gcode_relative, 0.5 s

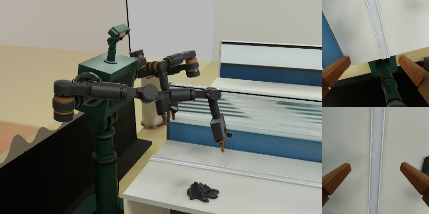R 660 -4 128, 28 0 -96, 9 -100 3, 72. L 372 25 213, 16 -3 -99, -25 -97 -1, 72. Base. Camera 952 -1669 939, -33 88 -34, 94 35 0

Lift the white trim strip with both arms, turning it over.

T1 G91 G1 X-17.3 Y1.4 Z-29.1 A0.9 B-0.5 C-1.1 S71.9
